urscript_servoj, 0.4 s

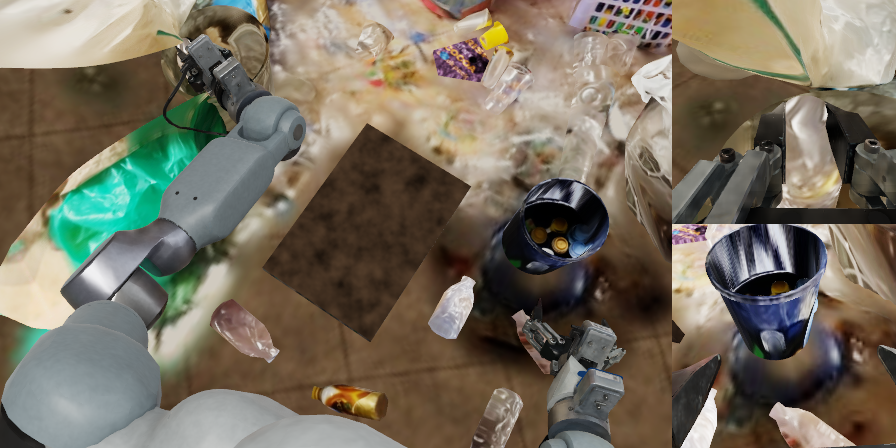R joints -90 67 22 115 20 -28 7, 422 -206 226, 79 13 -59, 18 -98 1, 101. L joints 44 -65 -12 -59 -50 -14 -65, 537 602 217, 34 88 -33, 94 -33 7, 24. Camera 113 52 1189, 25 14 -96, 48 -88 0
servoj([-1.5775, 1.1741, 0.3854, 1.9986, 0.3438, -0.4845, 0.1155]) # right
rq_move(0) # right
servoj([0.7683, -1.1374, -0.2050, -1.0286, -0.8710, -0.2505, -1.1402]) # left
rq_move(194) # left

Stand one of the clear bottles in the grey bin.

servoj([0.7740, -1.1279, -0.2135, -1.0111, -0.8806, -0.2615, -1.1174]) # left
rq_move(254) # left
